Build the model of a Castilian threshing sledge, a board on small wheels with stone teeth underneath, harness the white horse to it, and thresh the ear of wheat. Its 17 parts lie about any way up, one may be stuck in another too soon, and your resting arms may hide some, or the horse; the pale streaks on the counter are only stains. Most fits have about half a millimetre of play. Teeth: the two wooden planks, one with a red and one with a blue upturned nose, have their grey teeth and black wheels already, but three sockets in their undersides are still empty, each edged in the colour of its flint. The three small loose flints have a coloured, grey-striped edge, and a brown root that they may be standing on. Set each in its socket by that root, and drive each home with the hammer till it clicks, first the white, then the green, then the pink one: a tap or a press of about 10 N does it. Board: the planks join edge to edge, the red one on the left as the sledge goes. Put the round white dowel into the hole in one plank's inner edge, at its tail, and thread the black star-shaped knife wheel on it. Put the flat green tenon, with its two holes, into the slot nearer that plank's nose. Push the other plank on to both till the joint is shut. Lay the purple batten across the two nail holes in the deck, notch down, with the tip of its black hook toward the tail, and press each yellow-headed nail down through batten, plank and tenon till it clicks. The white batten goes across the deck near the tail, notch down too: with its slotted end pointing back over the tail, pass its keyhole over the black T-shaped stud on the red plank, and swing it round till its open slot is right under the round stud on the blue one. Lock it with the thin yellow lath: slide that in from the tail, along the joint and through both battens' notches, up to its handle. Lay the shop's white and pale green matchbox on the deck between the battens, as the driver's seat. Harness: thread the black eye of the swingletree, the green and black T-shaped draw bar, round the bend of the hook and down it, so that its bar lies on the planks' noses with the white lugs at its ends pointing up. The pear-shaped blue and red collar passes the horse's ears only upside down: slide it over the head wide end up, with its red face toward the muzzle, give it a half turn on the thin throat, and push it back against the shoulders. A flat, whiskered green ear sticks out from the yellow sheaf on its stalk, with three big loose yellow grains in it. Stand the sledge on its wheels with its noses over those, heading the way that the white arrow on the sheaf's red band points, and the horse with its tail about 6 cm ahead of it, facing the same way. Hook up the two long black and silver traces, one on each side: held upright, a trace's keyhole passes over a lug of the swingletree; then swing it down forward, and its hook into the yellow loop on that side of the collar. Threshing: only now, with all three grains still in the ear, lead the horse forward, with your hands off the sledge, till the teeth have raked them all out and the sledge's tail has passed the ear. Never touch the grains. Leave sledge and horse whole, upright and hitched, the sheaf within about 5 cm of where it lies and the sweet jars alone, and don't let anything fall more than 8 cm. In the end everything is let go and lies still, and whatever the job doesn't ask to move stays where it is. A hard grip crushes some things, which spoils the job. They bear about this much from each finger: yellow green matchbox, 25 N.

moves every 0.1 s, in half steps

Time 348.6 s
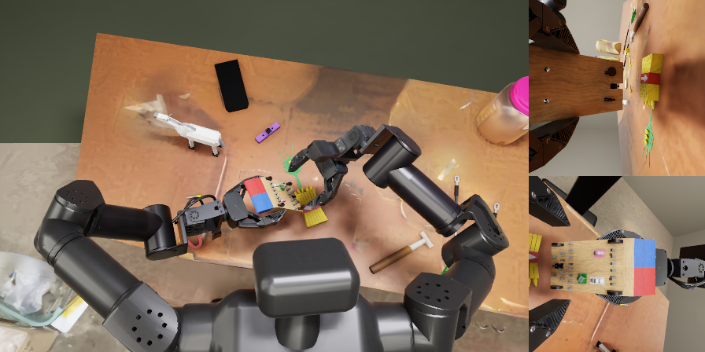C571 R526784336438571466460508591103e617736290 L517784336591522536461508592092e403710297

R669428492e597442434
R647438493503502496500e578444443
R567472496e532474475
R512496498
hold
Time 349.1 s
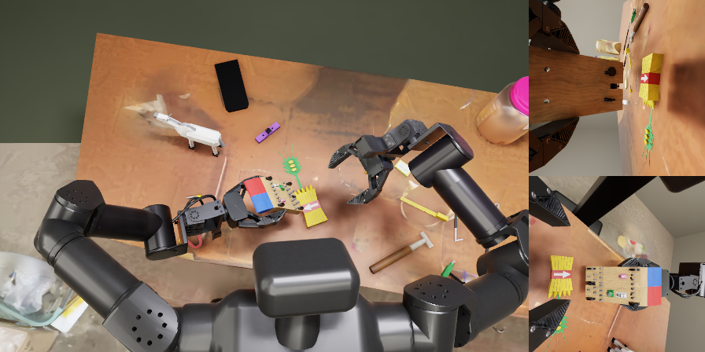C571 R548774335439572468461508592103e630728281 L517784336591522536461508592092e403710297

hold
hold
L496506499495490509490
L492514497489478519490
L493510493487476520490
L493508493487478518490
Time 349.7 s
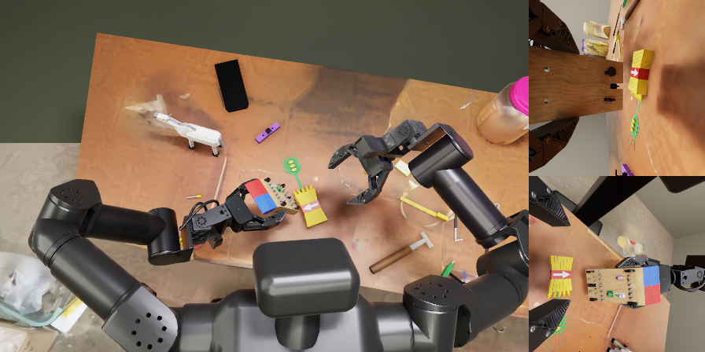C571 R548774335439572468461508592103e630728281 L515787337581536547447509584092e402706297

L493506495487478518490
L493508495485476518490
L497506493483478516490
L501506492483478516490
L499506494483478516490
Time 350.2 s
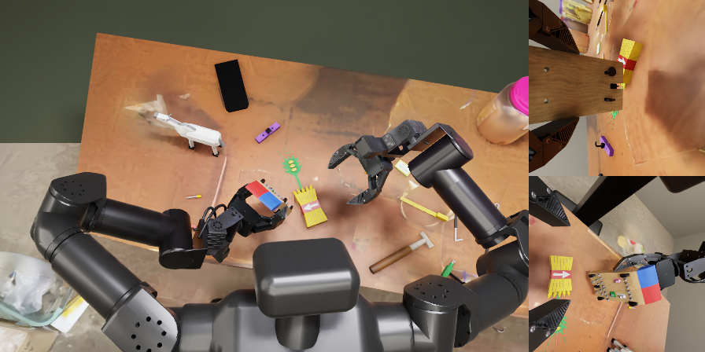C571 R548774335439572468461508592103e630728281 L512791337560556557426510567092e404703300

L502506490484480514490
L499508492482478513490
L499510492482478513490
L499508492482480511490
L500510490480480511490
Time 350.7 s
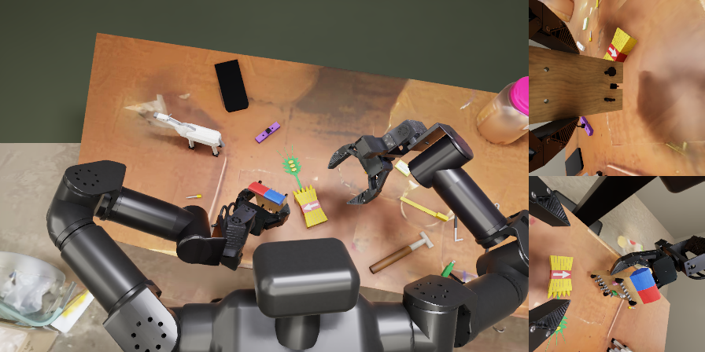C571 R548774335439572468461508592103e630728281 L509794337539572557412510547092e411701307

L499512492478478511490
L501510492478478509490
L499512496479478507490
L497512495479478507490
L495512495477476506490
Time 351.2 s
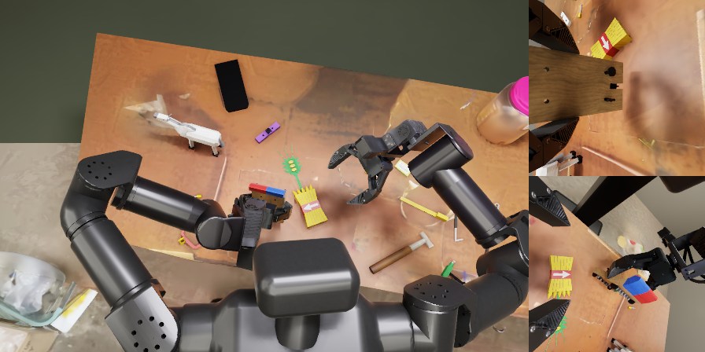C571 R548774335439572468461508592103e630728281 L507796335522585549404510526092e417701311

L497512495477476505490
L496514497477476505490
L494514497477478503490
L496514497478478501490
L494514497475476502490
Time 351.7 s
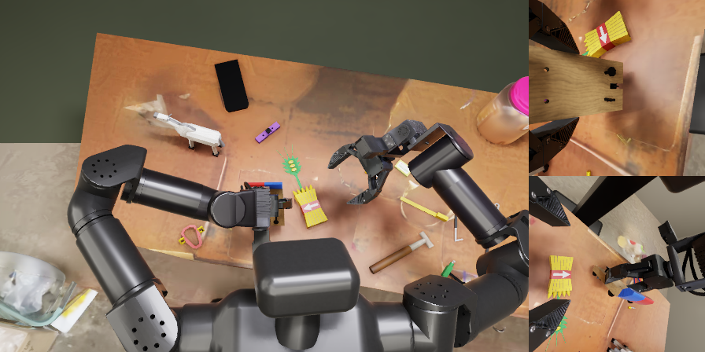C571 R548774335439572468461508592103e630728281 L505800335509595531400510499092e421703313

L495514495476476500490
L494514497478476499490
L491516495476476498490
L491514495476474498490
L492514497476474496490
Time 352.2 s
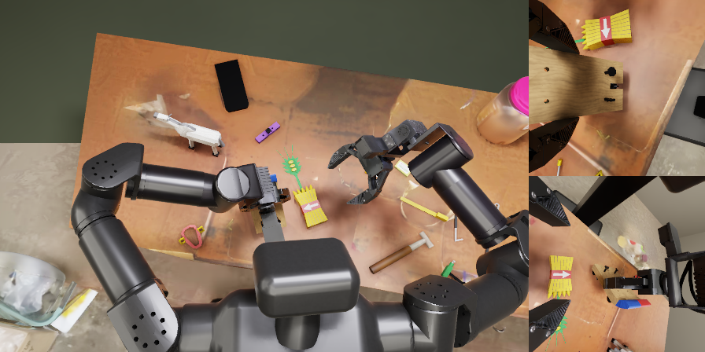C571 R548774335439572468461508592103e630728281 L504802334505599511404508474092e421705313

L493516495477476494490
L491516495477476492490
L489516494475476492490
L490516496475474490490
L490516496477474490490
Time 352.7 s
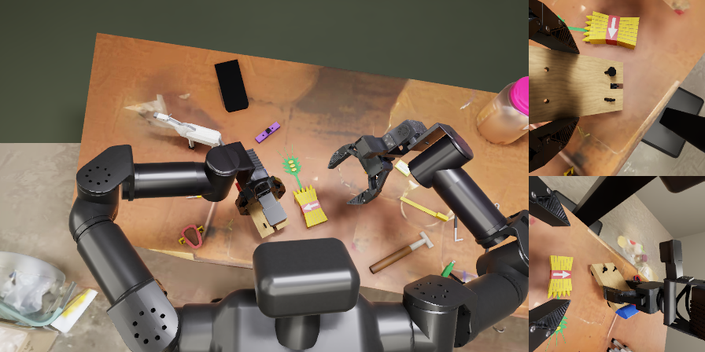C571 R548774335439572468461508592103e630728281 L502805333512599492413507451092e419709311

L491516493477476490490
L491516493478476488490
L491516495480474487490
L489516494480474487490
L489516492478476484490
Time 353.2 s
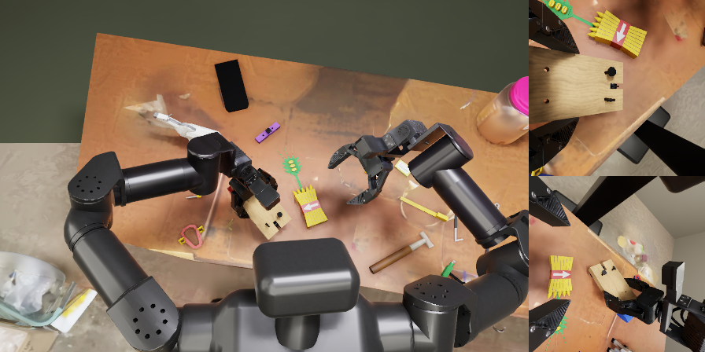C571 R548774335439572468461508592103e630728281 L501808333525595480426505433092e415713307

L491516493480474485490
L489518492482474483490
L491516491480476483490
L489516492480474483490
L491516495483474481490
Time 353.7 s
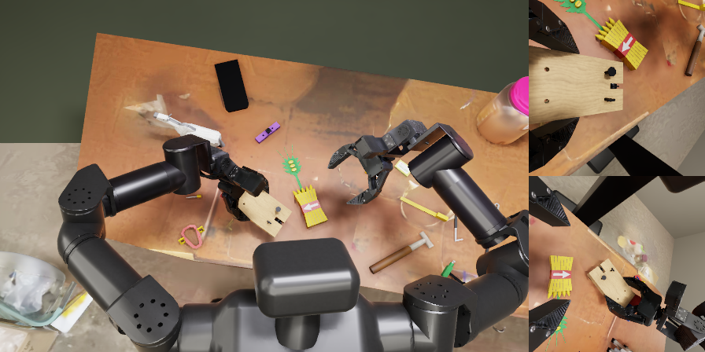C571 R548774335439572468461508592103e630728281 L499811332547584473446503416092e410718301

L489516492485474479490
L489518492485474479490
L489516490485476479490
L489516490487476480490
L491512491492484487490
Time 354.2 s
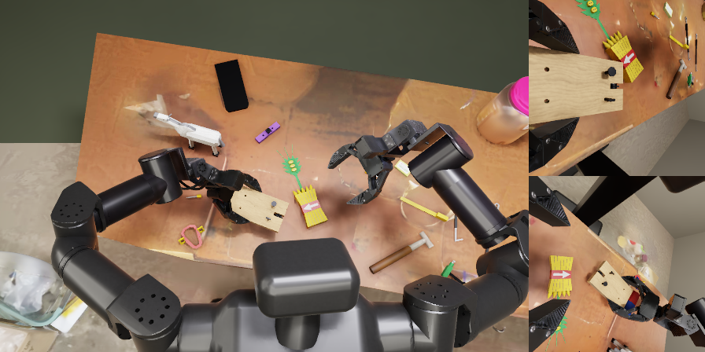C571 R548774335439572468461508592103e630728281 L498814332566572477466501406092e405723294

L496508489497496495490
L503500494
L503498496
L503498494
L503498494
L503498494
L503498494
L503498494
L503498494
L503498494
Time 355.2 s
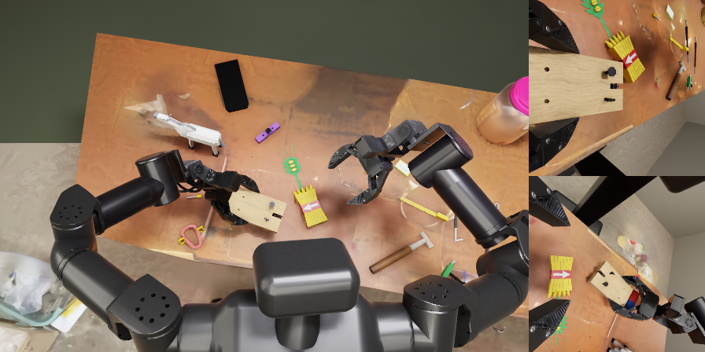C571 R548774335439572468461508592103e630728281 L497814332567571477467501406092e405724293

L503500494
L503500496
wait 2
L500518498
L500534498
L499532496
